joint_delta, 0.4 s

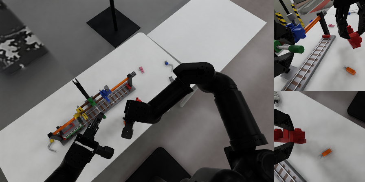R joints 92 -146 -59 -111 4 50 66, 447 -176 98, 13 -22 -97, 85 53 0, 27. L joints -105 26 -144 -102 -7 12 9, 539 -11 179, 46 -65 -60, 2 69 -73, 17. Camera 242 6 1053, 28 -27 -92, -69 -72 0

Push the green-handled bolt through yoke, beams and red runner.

R499508489492512503516473 L500500500500500500500483
